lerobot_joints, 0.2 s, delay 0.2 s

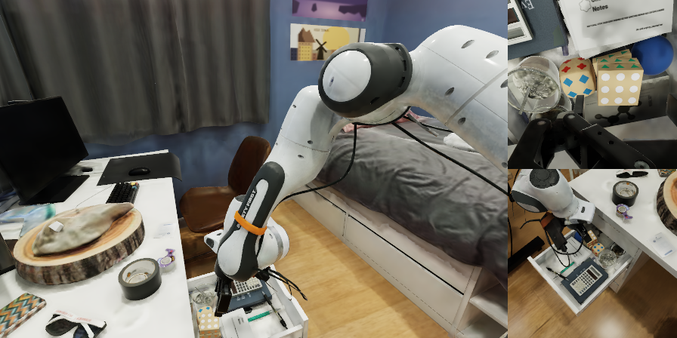R joints 11 56 18 -113 -2 178 -51, 510 332 -102, 6 29 -96, -96 29 3, 80. Camera -15 442 526, 85 -38 -37, -42 -91 -3
{"j1.pos": 10.7, "j2.pos": 56.1, "j3.pos": 17.8, "j4.pos": -112.9, "j5.pos": -1.7, "j6.pos": 178.0, "j7.pos": -51.0, "grip.pos": 90}

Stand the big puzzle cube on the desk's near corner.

{"j1.pos": 10.6, "j2.pos": 57.8, "j3.pos": 18.5, "j4.pos": -112.9, "j5.pos": -1.3, "j6.pos": 180.8, "j7.pos": -50.6, "grip.pos": 91}
